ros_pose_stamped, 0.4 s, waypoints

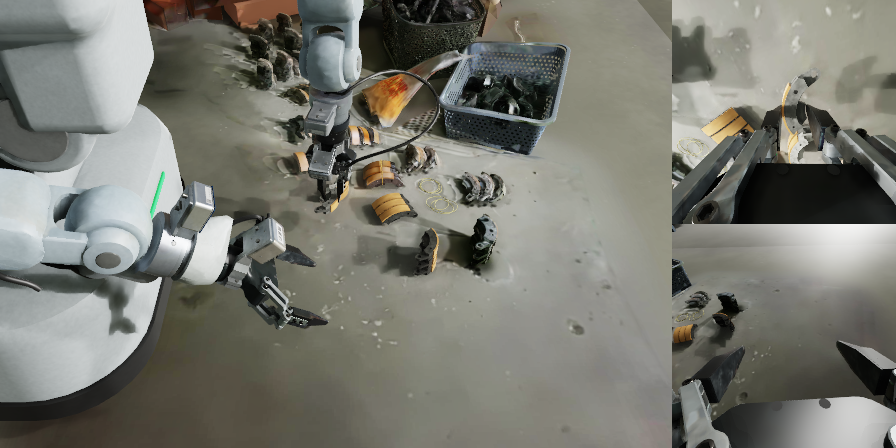R 307 -211 237, 81 12 -57, 14 -99 -1, 101. L 327 167 78, 1 -1 -100, -96 28 -1, 27. Camera 314 -770 906, 2 72 -69, 100 -2 0
right_pose: {position: {x: 0.3069, y: -0.2111, z: 0.2373}, orientation: {x: -0.884, y: -0.063, z: -0.462, w: 0.036}}
right_gripper: {position: 0.1014}
left_pose: {position: {x: 0.3271, y: 0.1673, z: 0.0782}, orientation: {x: 0.599, y: -0.800, z: 0.006, w: 0.000}}
left_gripper: {position: 0.0274}

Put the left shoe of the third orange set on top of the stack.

left_pose: {position: {x: 0.3280, y: 0.2248, z: 0.0839}, orientation: {x: 0.539, y: -0.842, z: 0.001, w: 0.000}}
left_gripper: {position: 0.0040}
